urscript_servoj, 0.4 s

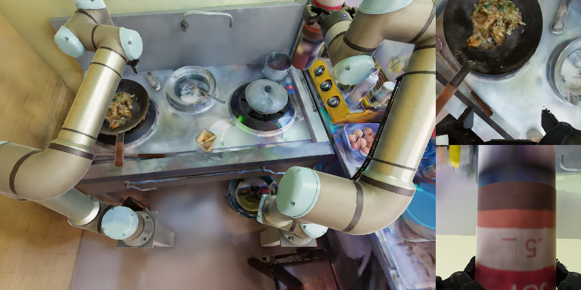R joints 73 -96 60 41 76 -181, 557 -335 631, 99 -5 -9, 5 100 0, 85. L joints 76 -85 72 -77 -90 119, 536 367 343, 0 0 -100, 74 -68 0, 88. Camera -129 -2 1016, 46 -1 -89, -1 -100 0
servoj([1.2668, -1.6825, 1.0503, 0.7133, 1.3202, -3.1519]) # right
rq_move(8) # right
servoj([1.3184, -1.4787, 1.2516, -1.3441, -1.5714, 2.0701]) # left
rq_move(0) # left

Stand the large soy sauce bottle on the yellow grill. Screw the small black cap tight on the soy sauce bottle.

servoj([1.0194, -1.4058, 0.7795, 0.7061, 1.3800, -3.1477]) # right
rq_move(123) # right
